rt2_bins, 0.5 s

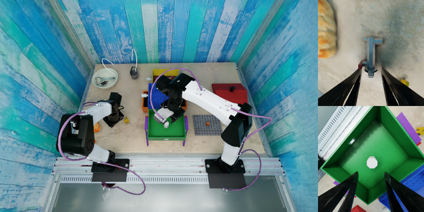R 201 -10 183, -18 18 -97, 70 71 0, 51. L 254 323 19, 9 24 -97, 72 -68 -10, 42. Camera -108 22 852, 49 3 -87, 1 -100 -2

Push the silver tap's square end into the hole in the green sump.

0 128 128 128 128 128 128 108 128 128 128 128 128 128 255
